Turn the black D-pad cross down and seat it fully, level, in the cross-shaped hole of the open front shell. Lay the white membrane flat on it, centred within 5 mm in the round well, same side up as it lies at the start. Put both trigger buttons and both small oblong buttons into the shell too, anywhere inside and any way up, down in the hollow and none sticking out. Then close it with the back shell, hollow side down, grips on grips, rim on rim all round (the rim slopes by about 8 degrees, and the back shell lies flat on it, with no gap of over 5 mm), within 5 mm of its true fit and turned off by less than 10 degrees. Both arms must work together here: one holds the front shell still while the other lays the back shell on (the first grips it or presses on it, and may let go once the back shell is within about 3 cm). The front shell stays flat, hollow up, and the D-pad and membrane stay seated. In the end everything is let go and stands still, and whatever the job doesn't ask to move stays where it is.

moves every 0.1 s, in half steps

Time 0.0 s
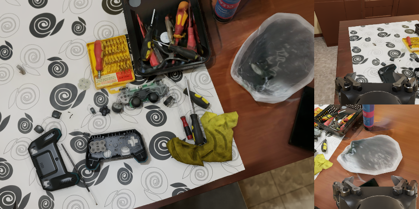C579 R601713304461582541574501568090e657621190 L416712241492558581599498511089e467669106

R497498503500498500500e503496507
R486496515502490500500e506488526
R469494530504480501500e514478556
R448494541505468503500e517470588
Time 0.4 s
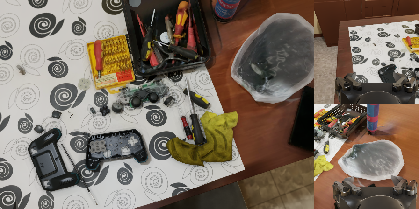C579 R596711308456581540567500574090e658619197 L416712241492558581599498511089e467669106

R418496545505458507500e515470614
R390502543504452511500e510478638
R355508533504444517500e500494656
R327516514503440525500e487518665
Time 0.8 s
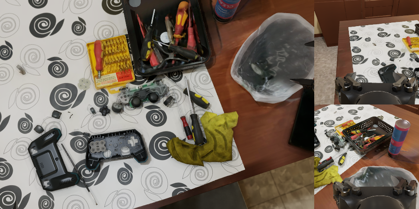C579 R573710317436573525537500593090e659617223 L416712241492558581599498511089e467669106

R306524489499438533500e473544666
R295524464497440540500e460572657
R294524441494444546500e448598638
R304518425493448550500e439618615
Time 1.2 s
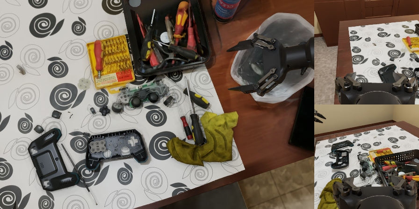C579 R534711310414550494496504600090e651630251 L416712241492558581599498511089e467669106

R321514412492456554500e433634585
R347512406490466553500e432636554
R374504412491476549500e434630528
R400502424490484545500e441618509
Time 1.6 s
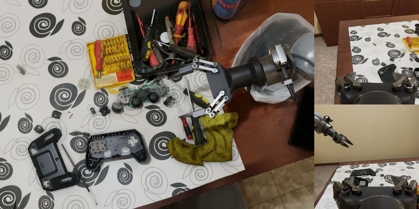C579 R506711294405517472472501596090e639654261 L416712241492558581599498511089e467669106

R424500438492488537500e448600496
R447502455494494527500e459576491
R469500474496498516500e476546490
R489504487497498505500e489520495
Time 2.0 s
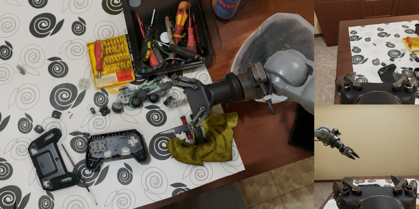C579 R497711286405500468468500595090e632667260 L416712241492558581599498511089e467669106

R497502497
hold
hold
hold
hold
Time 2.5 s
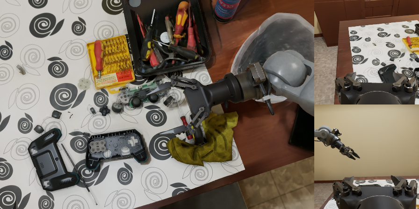C579 R496712286405500468468500595090e632668260 L416712241492558581599498511089e465669106

L516508518494488492460
L532516538485478484460
L549510554488476481460e327432496
L556528543480476481476e292426523
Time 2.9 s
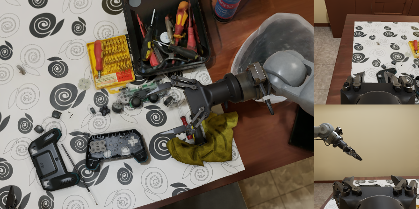C579 R496712286405500468468500595090e632668260 L419713248486564576596490526044e450666108

L564534543476474478488e318476563
L563532547475472476500e353528598
L560528551477472476500e397574620
L557522554478474479500e431594632
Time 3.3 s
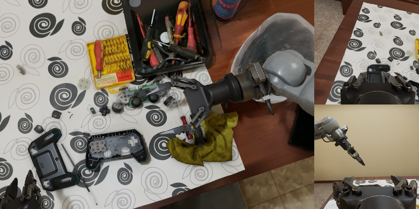C579 R496711286405500468468500595090e632668260 L429720256482577561586482548037e427671124

L553518555482476480500e457594636
L547516556486476482500
L543518553486476482500
L547518554486476480500e452524633
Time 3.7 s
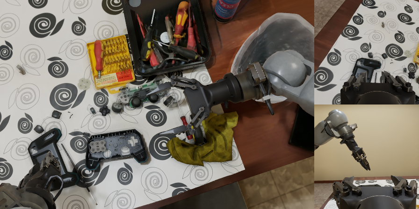C579 R496711286405500468468500595090e632668260 L439723266484586548572477565037e421686151

L543518555486474480500e366432646
L530520548483476486500
L527520545482476488500
L533520546483474486500e442426637
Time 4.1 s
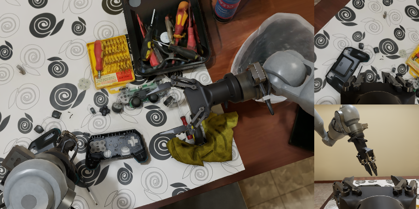C579 R496711286405500468468500595090e632668260 L448727275489593535554476581037e402674178

L528520547483474486500e466442622
L528520549483474486500
L531520546483474484500
L528520541483474484500
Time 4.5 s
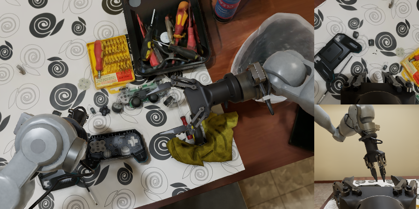C579 R496711286405500468468500595090e632668260 L456731284496598521535482592037e399667199

L525522543485476484500
L526524541487480487500
L524522532490484491500e513488552
L514514522493488494500e502478537
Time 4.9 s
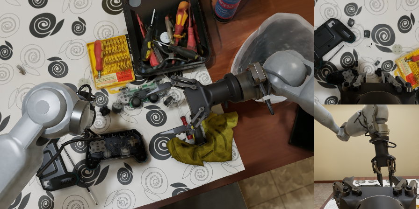C579 R496711286405500468468500595090e632668260 L461735291502599513521487597037e403667209

L508512518495492497500
L511514517493490494500
L513514513493492494500
L508510512495492495500e502492517
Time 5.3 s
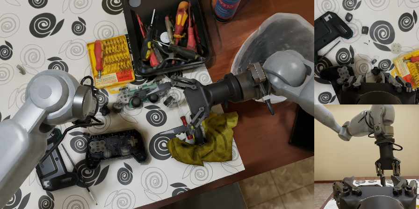C579 R496711286405500468468500595090e632668260 L464737294505599509515490598037e405667213

L508506510497494495500e501490515
L502506511498496500500
L506508508498496498500
L507506506497496497500
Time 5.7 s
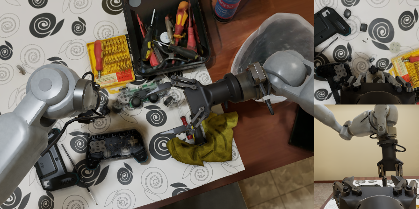C579 R496711286405500468468500595090e632668260 L465738296507599508512491599037e405666216

L507506506497494497500
L505504507
L501502504
hold
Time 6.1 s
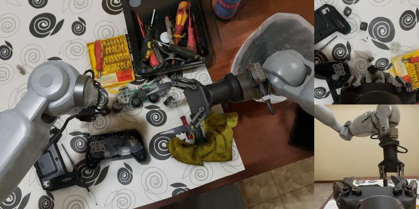C579 R496711286405500468468500595090e632668260 L465739296507599507510492599037e406666217

hold
hold
R500500500500500500460 L504502499502514500492
R500500500500500500460 L504504499505530505492
R500500500500500500460 L501506496506536508495
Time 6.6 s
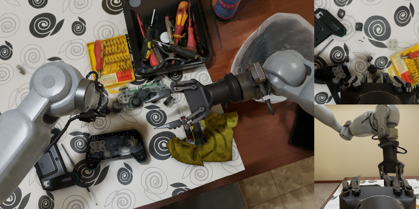C579 R496711286405500468468500595055e632668260 L466740296507599508523491597030e406666217

R500500500500500500475 L501506496508536508500
R500500500500500500487 L499506494508536508500
R500500500500500500495 L501506494506536508500
L501506494506536508500
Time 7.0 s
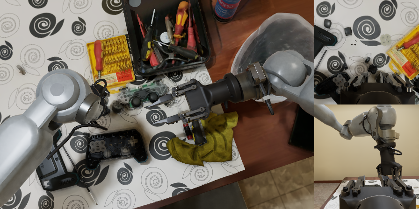C579 R496711286405500468468500595037e632668260 L467741296505599512548487587030e405664217

Re500510490 L501506496508536508500
Re501512488 L499506494508536508500e485474503
L501504494506536508500e485470505
L497504495506536510500
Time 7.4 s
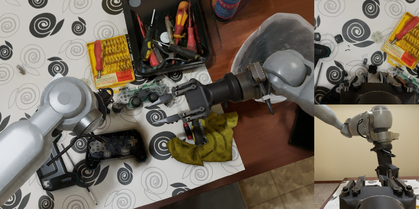C579 R496711286405499468468500595037e632669259 L467742295503599517570486570030e403660217

L499506496508536508500
L499512496505522505500
L499514496502510502500
L500514500e498486510
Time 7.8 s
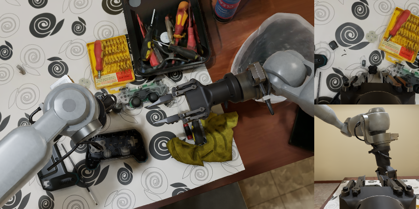C579 R496711286405499468468500595037e632670259 L468744295503598519579485559030e402659217

L500512500e497482512
L496510501
L498510502
Re500510490 L498510500
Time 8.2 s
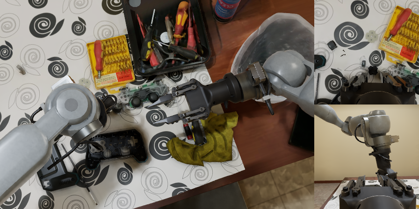C579 R496712286405500467467500595037e632670259 L467746295503598519579486559030e402657218

Re500510490 L500512500
L500512500
L498510500e500490508
L498508500e498486508
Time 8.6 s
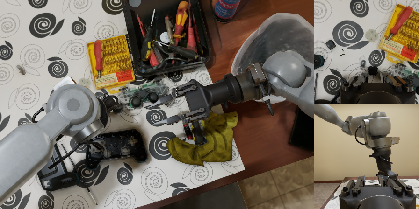C579 R496712286405500467467500595037e632671258 L468748295503598519579486559030e402657219

L496506501
L498508500
L500508500
L500510500
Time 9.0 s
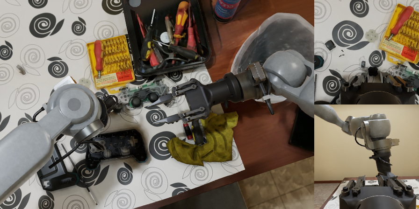C579 R496711286405499468468500595037e632671258 L468749296503598519579486559030e402657219

L498510500
L498510500
L498510500
Re500508490 L498508500
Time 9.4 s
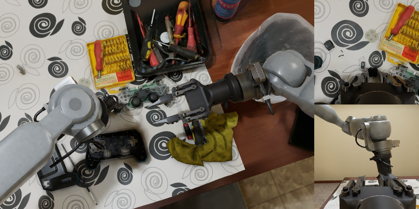C579 R496711286405500467467500595037e631671258 L468750296503598519579486559030e402657220

Re500508490 L498506500
hold
hold
hold
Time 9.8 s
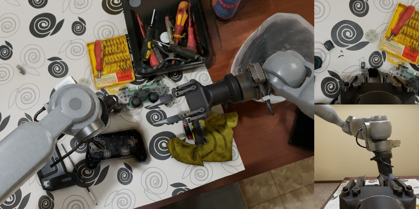C579 R496712286405500467467500595037e631672257 L468750296503598519579486559030e403657220

hold
hold
hold
hold
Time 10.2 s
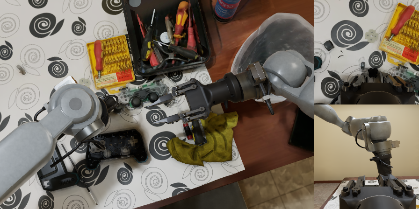C579 R496711286405499468468500595037e631672257 L468750296503598519579486559030e403657220

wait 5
L498502498500502502494
L498502498500502502494
L500502498500500500488
L500502498500500500488
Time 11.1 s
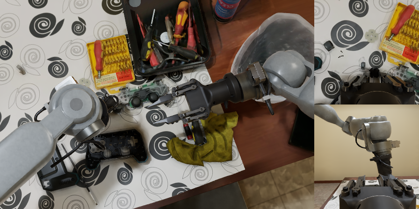C579 R496711286405499468468500595037e631672257 L467750296503598520580486559022e403657220

L500502498500500500488
L500500498500500500489
L500500498500500500494
L500500498500500500494
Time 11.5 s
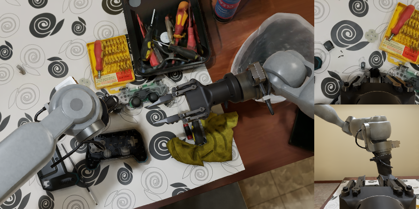C579 R496711286405499468468500595037e631672257 L468750296503598520580486559021e402657220

L500500498500500500494
L498500500500500500504
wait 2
L498484498
L497468493
L504440493505504497500
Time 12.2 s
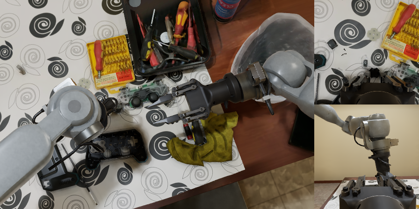C579 R496711286405499468468500595037e631672257 L467747294503598519580486558021e401656218

L508422494510506492500
L513436497518514486500
L518458500525520481500
L515472495525520481500
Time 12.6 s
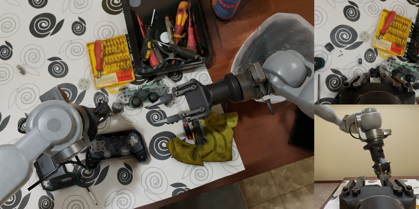C579 R496711286405499468468500595037e631672257 L469737293515594531583471547021e395651208

L518474492525520479500
L518472494525520479500
L516474493523520481500
L517474496525520479500e487498438
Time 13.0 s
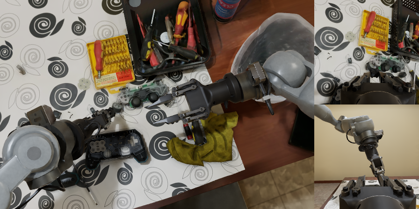C579 R496711286405499468468500595036e631672257 L473732292535583543583452527021e390649195

L513474495525518479500e489498440
L512476492523518481500
L513474497523518481500
L511476496525518481500
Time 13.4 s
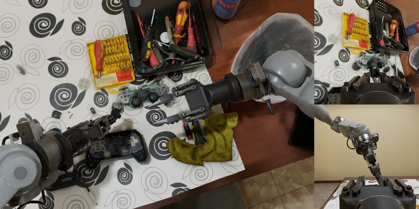C579 R496711286405499468468500595036e631672257 L477727290553568550577436505021e389648185

L509478496525518481500
L509480496523518481500
L507482495523518481500
L505482497523518481500
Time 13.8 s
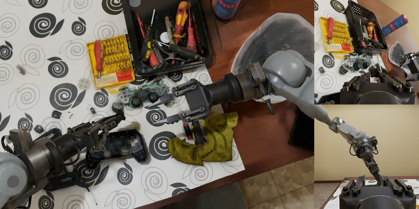C579 R496711286405499468468500595036e631672257 L481722288570550551565426482021e388648181

L505482497523518481500
L507482497525518481500
L511484498525518481500
L509486498522518483500
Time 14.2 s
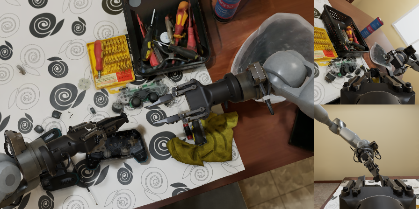C579 R496711286405499468468500595036e631672257 L484717286583530547550423460020e389651182

L508486500522518483500
L508486500525518481500
L510490500525518481500
L514494501518514486500
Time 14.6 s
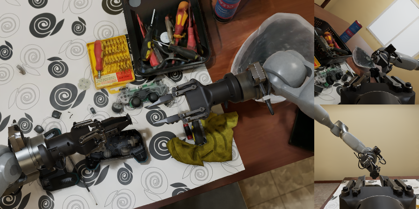C579 R496711286405499468468500595036e631672257 L487714285592510539533426442020e392657187

L518496504510508492500
L518492502507506495500e511522507
L516492502507504495500e509520504
L511490505507502495500
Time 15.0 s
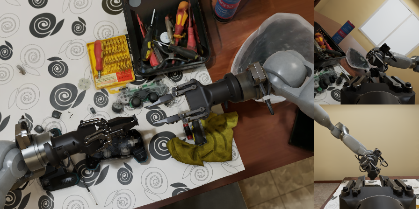C579 R496711286405499468468500595036e631672257 L490713284593505535527427437020e394661190

L511492505505502497500
L509492504505504497500
L509490504505504497500
L509492504505502497500
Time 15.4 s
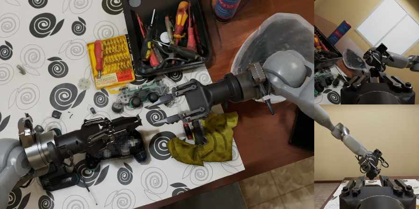C579 R496711286405499468468500595036e631672257 L492712284594502533524428435020e395662191

L509492504505502497500
L505494505
L501496506
L499496506
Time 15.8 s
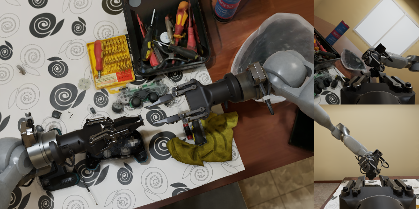C579 R496711286405499468468500595036e631672257 L493712284595501533523429434020e395662192

L499496504
L499496504
L499496504
L499496504
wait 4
R497500497
R493500496500500502500
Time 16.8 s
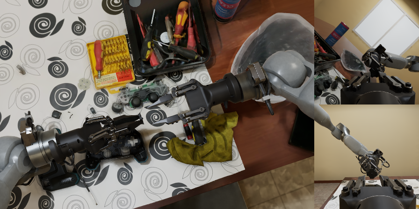C579 R496711286405499467467500595036e631672257 L493711285595500533523429433020e395662192

R491500496
R493500496499500504500
R496502499
R494502499
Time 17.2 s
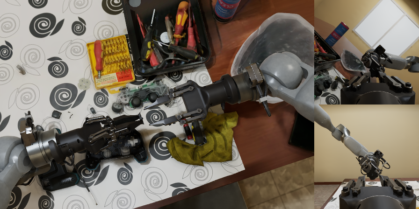C579 R495711285406498467467500595036e630674257 L493711285595500533523429433020e395662192

R495500497
R493500496
R493500496498500502500
R495500497
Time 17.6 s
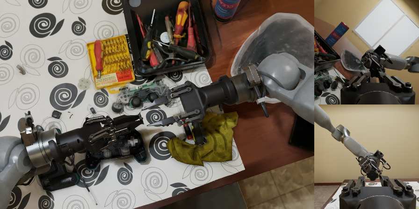C579 R493711285406497467467500595036e630674257 L493711285595500533523429433020e395662192

R494502499
R494502499
R492502498
R492500498e495510493
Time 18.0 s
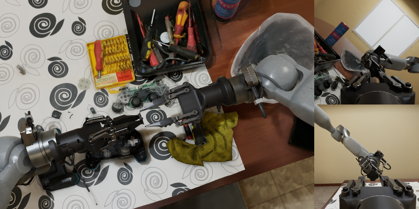C579 R492712284406497467467500595036e629675256 L493711285595500533523429433020e395662192

R496500499500500500494e495510493
R498498500500500500494
R500500500500500500488
R500500500500500500488
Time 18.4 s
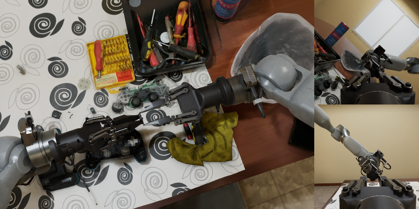C579 R492712284406497467467501594028e628676256 L493711285595500532523429433020e395662192

R500500500500500500488
R500500500500500500488
R500500500500500500494
R500500500500500500494
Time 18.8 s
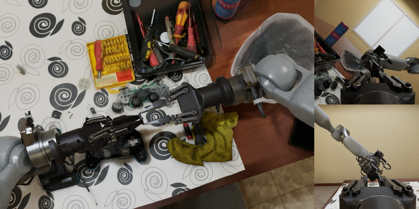C579 R492711284406497467467500594026e628676256 L493711285595500532523429433020e395662192

R500500500500500500494
R500500500500500500504
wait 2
L500502500500500500521
L500502500500500500521
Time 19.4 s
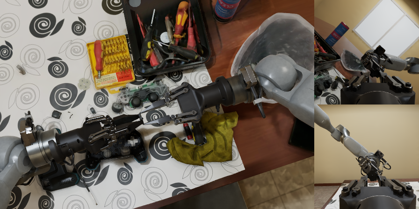C579 R492711284406497467467500594026e628676256 L493712285595500533523429433024e395662192

L502500498500500500516
L502500498500500500505
hold
hold
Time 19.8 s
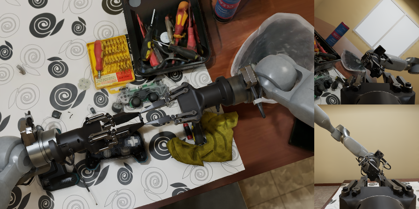C579 R492711284406497467467500594026e628676256 L493712285595500533523429433041e395662192

hold
L489500495500502502500
L477500493501502506500
L466502494500502508500
L469502493500502508500
